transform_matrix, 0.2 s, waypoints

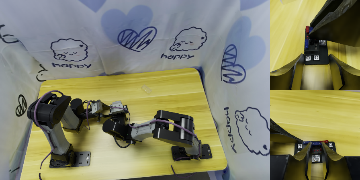R 248 60 51, 96 13 -24, 15 -99 6, 18. L 239 103 17, 19 -97 -15, -98 -19 -2, 50. Camera -82 -22 870, 47 -2 -88, -5 -100 -1
right matrix: 0.226 0.147 0.963 0.248 0.088 -0.988 0.130 0.060 0.970 0.055 -0.237 0.051; gripper: 0.018
left matrix: 0.012 -0.982 0.187 0.239 -0.154 -0.187 -0.970 0.103 0.988 -0.018 -0.154 0.017; gripper: 0.050

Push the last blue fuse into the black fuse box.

right matrix: 0.227 0.215 0.950 0.237 0.045 -0.977 0.210 0.076 0.973 -0.005 -0.231 0.066; gripper: 0.000
left matrix: 0.032 -0.979 0.201 0.240 -0.169 -0.204 -0.964 0.106 0.985 -0.003 -0.172 0.014; gripper: 0.008
